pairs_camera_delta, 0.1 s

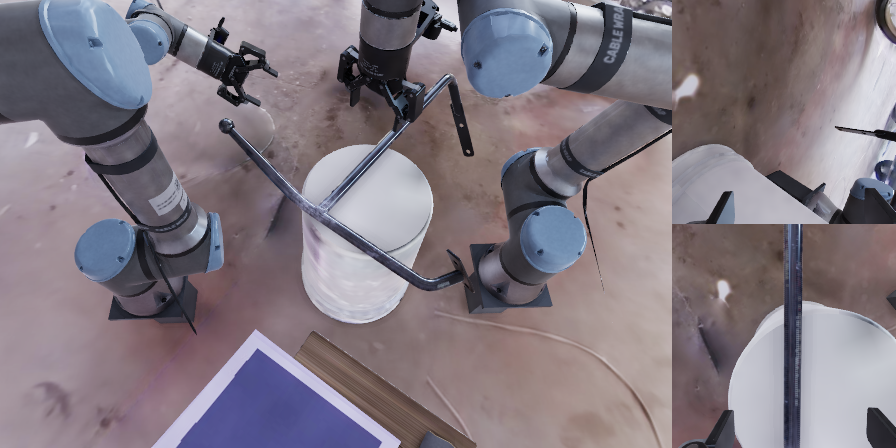R 69 -188 692, -1 45 89, 79 56 -27, 88. L -165 -329 978, 82 34 46, 57 -60 -57, 87. Camera 1104, 1 -45 -89

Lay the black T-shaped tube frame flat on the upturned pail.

done
